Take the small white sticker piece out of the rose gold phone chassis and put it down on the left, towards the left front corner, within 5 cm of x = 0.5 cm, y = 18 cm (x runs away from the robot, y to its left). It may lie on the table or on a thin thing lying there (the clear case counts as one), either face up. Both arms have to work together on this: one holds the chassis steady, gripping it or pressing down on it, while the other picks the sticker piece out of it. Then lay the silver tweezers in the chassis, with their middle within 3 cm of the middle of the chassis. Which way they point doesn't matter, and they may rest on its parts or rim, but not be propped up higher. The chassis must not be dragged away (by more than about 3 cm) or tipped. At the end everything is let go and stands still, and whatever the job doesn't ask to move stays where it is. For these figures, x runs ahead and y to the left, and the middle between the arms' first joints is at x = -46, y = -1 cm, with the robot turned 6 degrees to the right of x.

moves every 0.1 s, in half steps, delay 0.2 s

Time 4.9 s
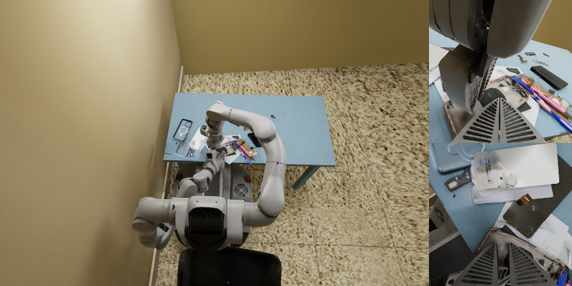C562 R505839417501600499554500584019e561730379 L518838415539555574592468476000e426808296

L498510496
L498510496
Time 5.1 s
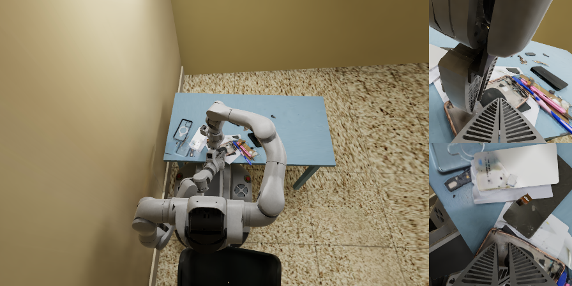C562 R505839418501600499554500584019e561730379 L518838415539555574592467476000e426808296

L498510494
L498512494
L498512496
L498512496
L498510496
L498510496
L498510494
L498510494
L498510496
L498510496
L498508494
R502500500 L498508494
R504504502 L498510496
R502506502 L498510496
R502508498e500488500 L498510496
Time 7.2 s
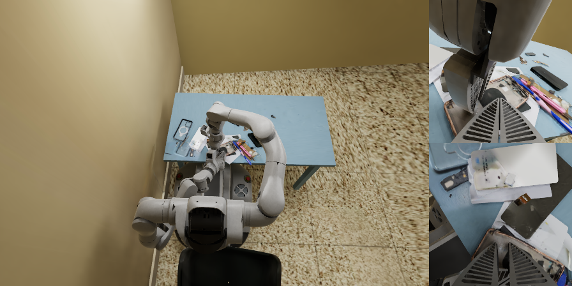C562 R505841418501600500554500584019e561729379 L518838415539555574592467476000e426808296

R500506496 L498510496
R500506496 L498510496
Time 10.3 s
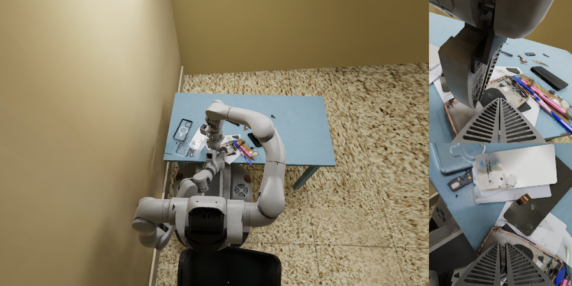C562 R501834419501600500555500584009e556723379 L518838415539555574592467476000e426808296

R446500496 L498508496
R458502492e448492494 L498510496
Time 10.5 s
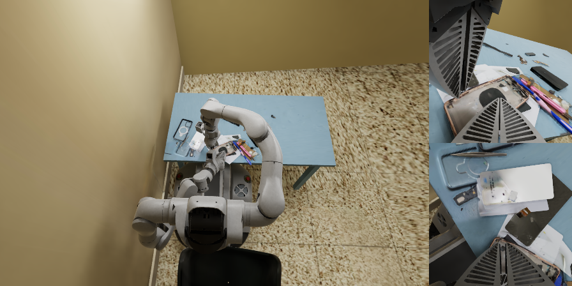C562 R495833421500600501555499584009e550723379 L518838415539555574592467476000e426808296

R466502494e454486494 L498510494
R468494503 L496510496
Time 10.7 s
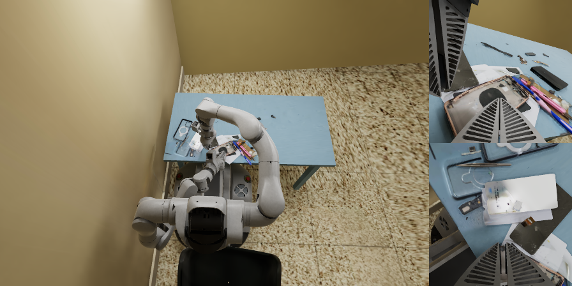C562 R492834420501600500555500584009e545722378 L518838415539555574592467476000e426808296

R476498499 L498510496
R492502498 L498508494
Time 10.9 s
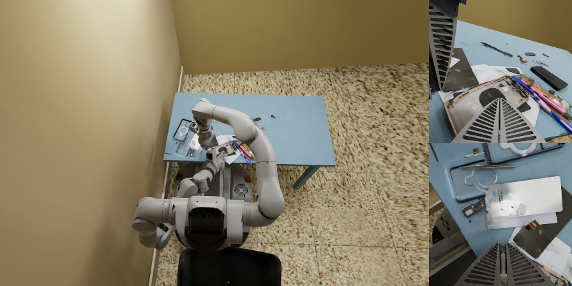C562 R489834420500600500554500584009e543722378 L518838415539555574592467476000e426808296

R500502494e494492498 L498508494
R504504494e496492498 L498510496
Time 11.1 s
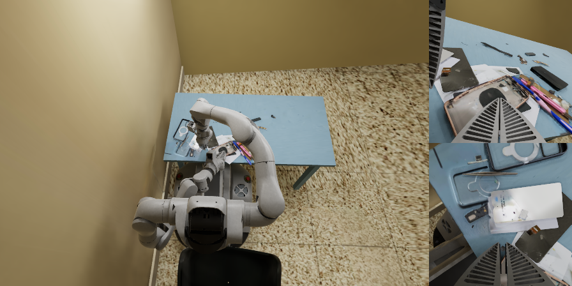C562 R488834420500600500554499584009e542721378 L518838415539555574592467476000e426808296

R494498496 L498510496
R496500494 L498510496
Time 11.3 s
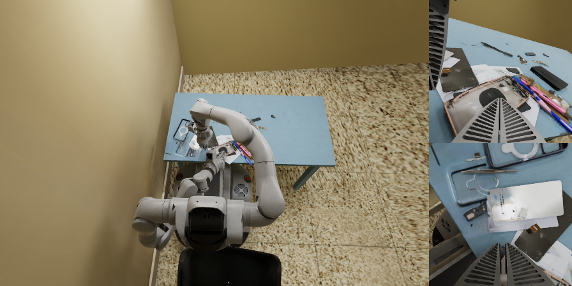C562 R488834420501600500554499584009e541721378 L518838415539555574592467476000e426808296

R498500494 L498510496
R498500496 L498510496
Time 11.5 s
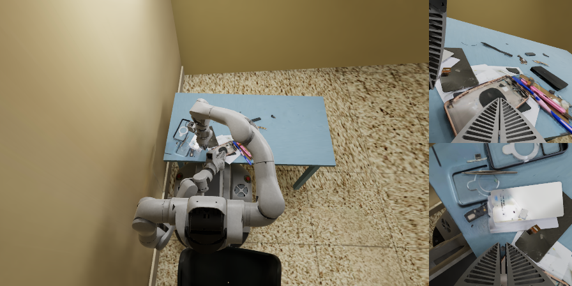C562 R488834420501600500554499584009e541721378 L518838415539555574592467476000e426808296

L498510496
L498510496
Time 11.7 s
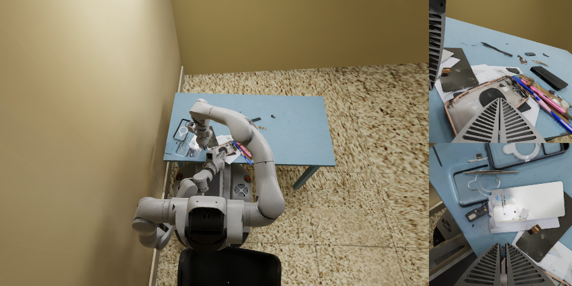C562 R488834420501600500554500584009e541721378 L518838415539555574592467476000e426808296

R486500497502490500500 L496494494
R474500495502482502500 L496476494
R448500492506466504500 L483460469494492494500
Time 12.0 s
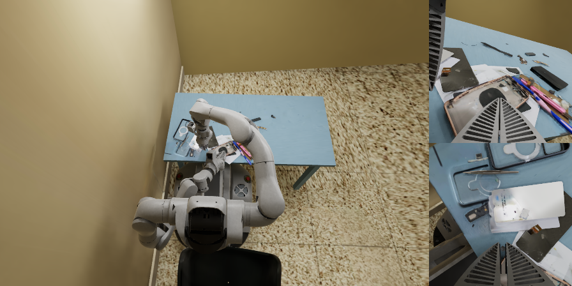C562 R487834420501600500552499585009e541720378 L517838415538555574592468476000e427808296

R432500491510454504500 L469450445491484486500
R413498484512446503500 L465468428491482482500
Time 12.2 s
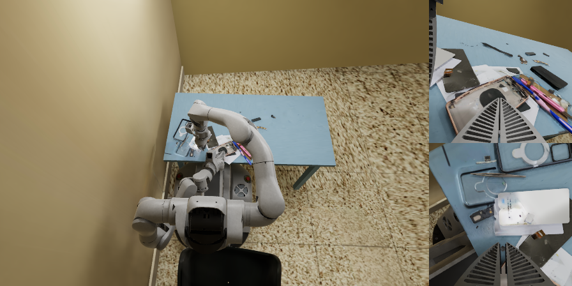C562 R483834419500600502543498590009e539720377 L516834413537556574592467479000e428808293

R407498484512440503500 L462484422491482484500
R403500480512438505500 L463494432491486488500e502470402
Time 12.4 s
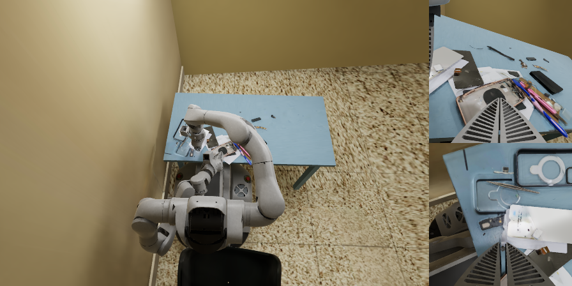C562 R472834418497600507520494598009e535718376 L511829405535555575590459487000e428806282

R407502482512440503500 L469496443492488490500e504470418
R419506484512444503500e480518497 L480498461494490492500
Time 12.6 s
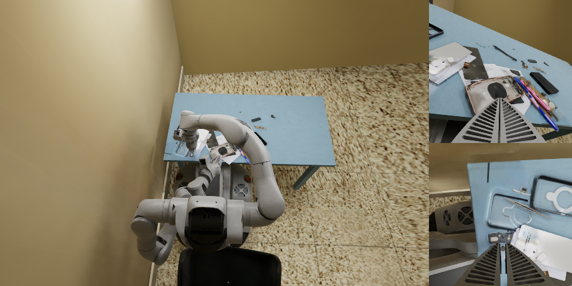C562 R465834416494599510503490599009e533716375 L509828400534556576590457491000e428804276

R423508484510448504500e488528499 L485498475496494496500
R439518479504458502500 L489500486
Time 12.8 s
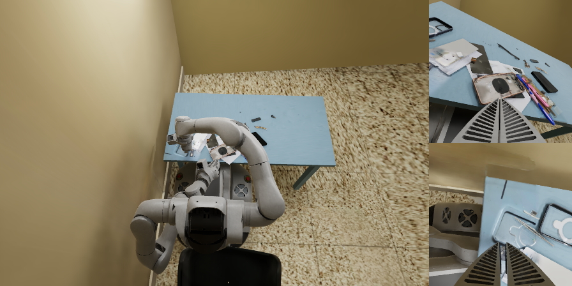C562 R456833416490599514482484597009e531717375 L507827396534556575588453496000e428801270

R443518483506462502500 L494500494
R455524488504476502500 Le512496489
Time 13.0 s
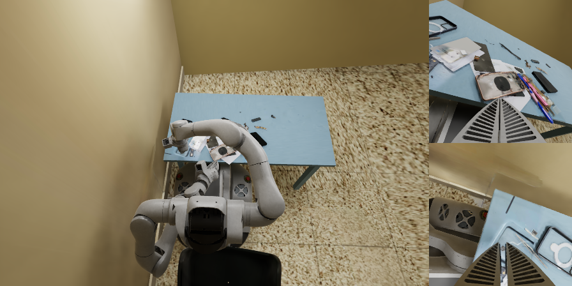C562 R448835414487598514465482592009e529719374 L506827394533557575588453497000e428800267

R465532488500490502500e486552499 Le513496487
R482532495e494556500
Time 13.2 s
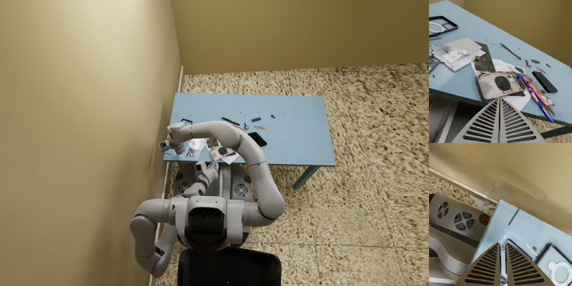C562 R443837413485598515458480589009e527722374 L506827394533557575588453497000e429800266

R502534492
R506518500
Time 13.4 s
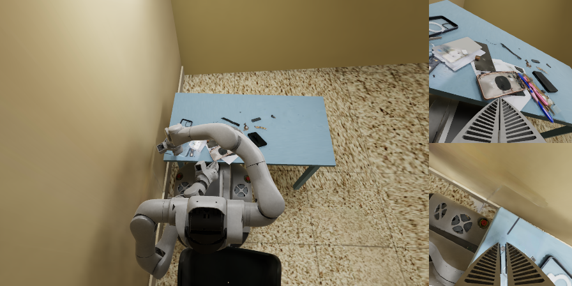C562 R442840412484598514458480588009e526726374 L505827394533557575588453497000e429800266

R504506504
R504502506
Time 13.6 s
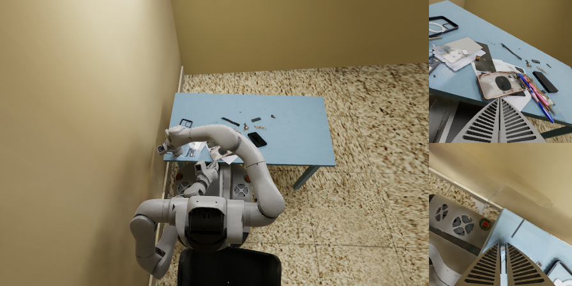C562 R442841411484598514458481589009e526727374 L505827394533557575588453497000e429800266

R504502504
R504502504
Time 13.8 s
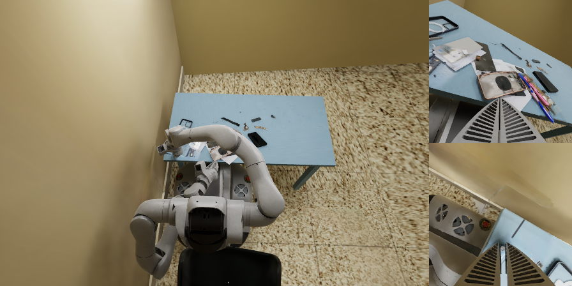C562 R442841412484598514458481589009e527728374 L505827394533557575588453497000e429800266

R504502504
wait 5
R500500500502500498513
R500500500502500498513
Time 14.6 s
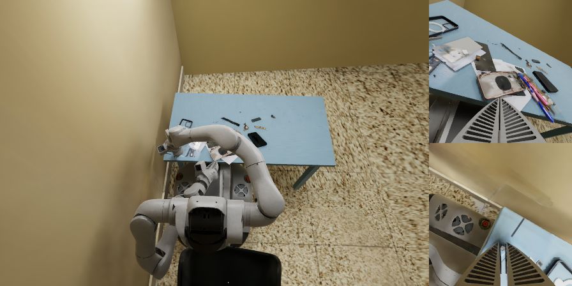C562 R442841412485598514458480589011e526728374 L505827394533557575588453497000e429800266

R498500498500498500507
hold
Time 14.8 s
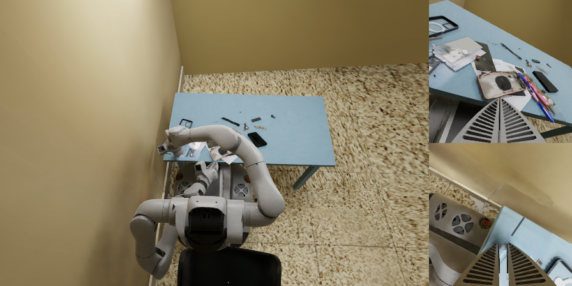C562 R442841412485598515458480589020e526728374 L505827394533557575588453497000e429800266

hold
R498500498
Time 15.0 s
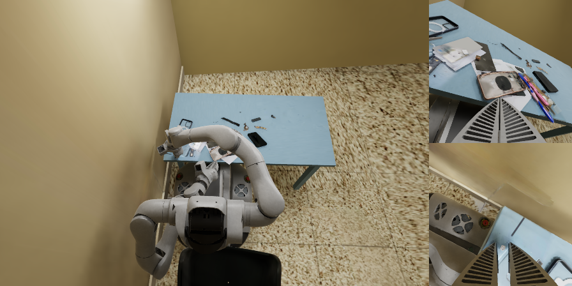C562 R443841412485598515458480589020e526728374 L505827394533557575588453497000e429800266

R498486498
R498472498
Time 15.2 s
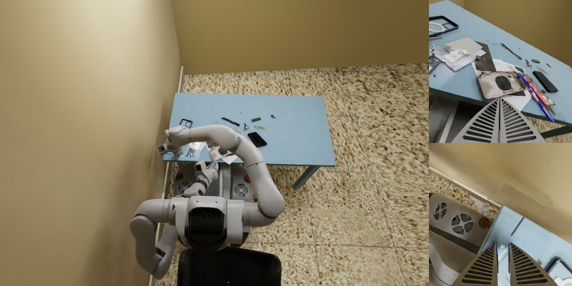C562 R443841412485598515458480589020e526728374 L505827394533557575588453497000e429800266

R505464514504484490500
R515464531507468480500e480492491
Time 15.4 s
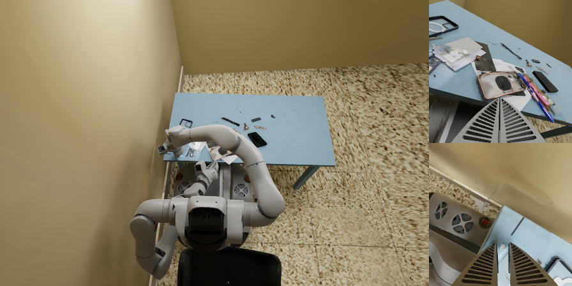C562 R443838413486598514455481587020e526725373 L505827394533557575588453497000e429800266

R516478549511460475500e475512489
R520500549509460476500
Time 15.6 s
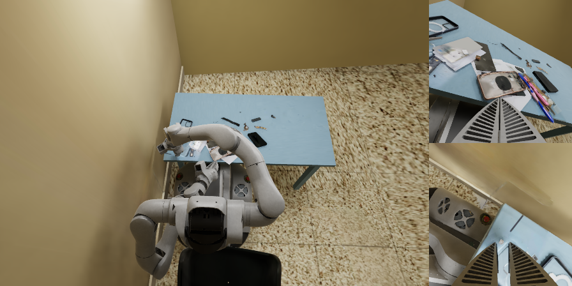C562 R445835416491598516446482582020e524725373 L505827394533557575588453497000e429800266

R518510541507462478500
R514510535505466480500e488564491
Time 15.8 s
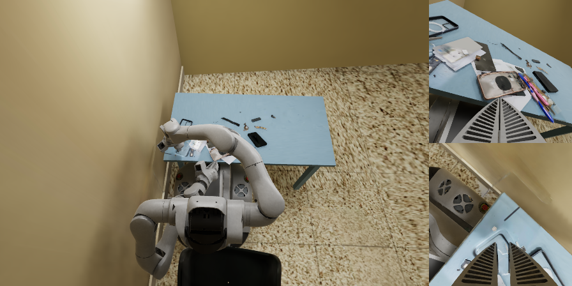C562 R449835424500598520430485570020e522728371 L505827394533557575588453497000e429800266

R511514524501476484500
R511516514499482488500
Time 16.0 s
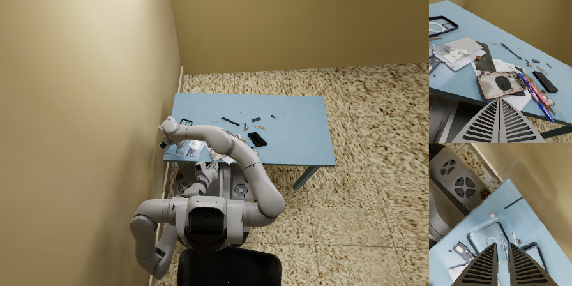C562 R450834428504597523423488563020e521732371 L505827394533557575588453497000e429800266

R508516506500486492500e496532492
R504510504500490496500
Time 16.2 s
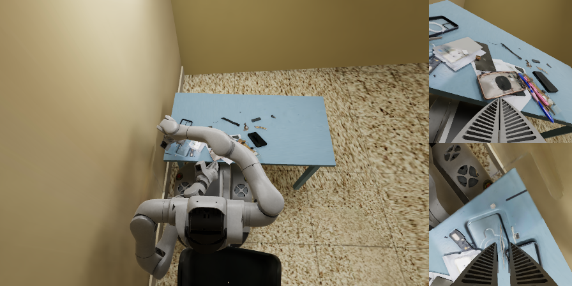C562 R452835430507597525418491557020e520738370 L505827394533557575588453497000e429800266

R500504500
hold
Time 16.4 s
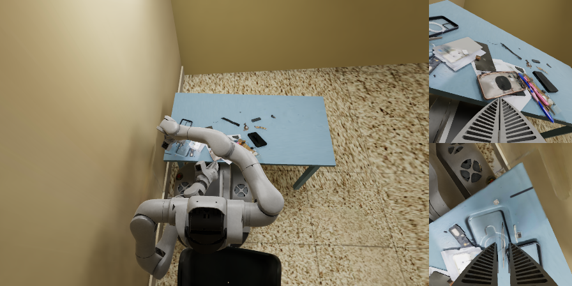C562 R452836431508597525416493554020e519740369 L505827394533557575588453497000e429800266

hold
hold
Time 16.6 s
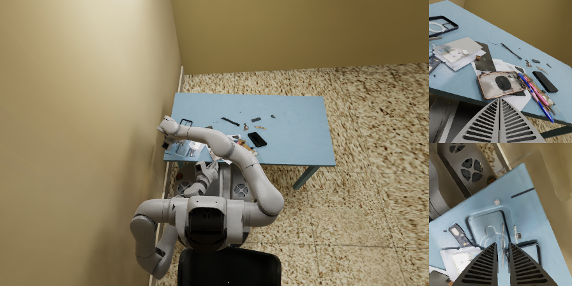C562 R452836431507597525416493553020e519740369 L505827394533557575588453497000e429800266

R500510502
R500518504
R498524498
